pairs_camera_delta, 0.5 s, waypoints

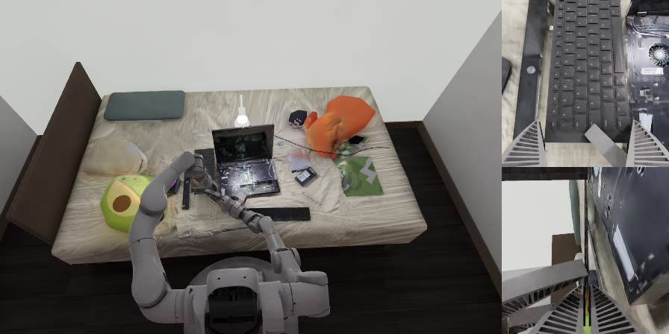R -235 135 1566, -81 -43 41, 2 67 74, 6. L -251 122 1562, -3 40 92, 99 -10 8, 119. Camera 1422, 0 -56 -83

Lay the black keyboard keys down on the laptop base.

R: position x=+1 y=-2 z=-1 rotation rx=+0.2 ry=-0.1 rz=+0.2 grip=-6 | L: position x=-4 y=-11 z=-21 rotation rx=+0.2 ry=+0.0 rz=+0.0 grip=+1
